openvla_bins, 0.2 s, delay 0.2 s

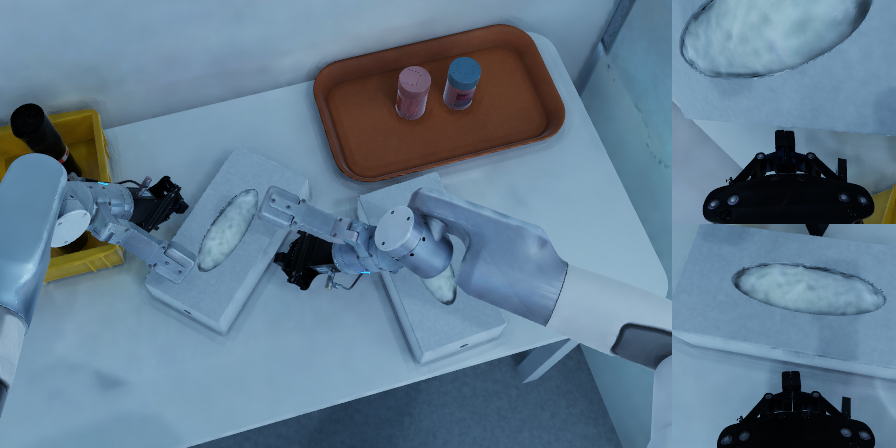R -76 52 1068, -67 11 74, 28 -88 38, 0. L -233 -27 1100, 41 -1 91, -60 75 28, 0. Camera 1049, 0 -40 -92

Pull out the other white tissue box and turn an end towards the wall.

123 126 129 128 128 128 0 133 130 128 128 128 128 0
